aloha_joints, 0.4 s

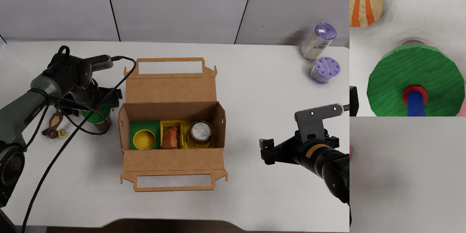R joints 12 58 -31 -4 33 6, 250 -255 190, 56 12 -82, 21 -98 0, 96. L joints -17 109 -74 3 55 -29, 363 216 112, 7 3 -100, 19 -98 -1, 91. Camera 10 5 863, 40 -1 -91, 0 -100 1
[-0.289, 1.898, -1.296, 0.053, 0.959, -0.508, 0.91, 0.215, 1.006, -0.549, -0.074, 0.569, 0.097, 0.96]

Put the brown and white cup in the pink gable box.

[-0.285, 1.908, -1.286, 0.053, 0.925, -0.510, 0.90, 0.215, 1.006, -0.549, -0.074, 0.569, 0.097, 0.97]
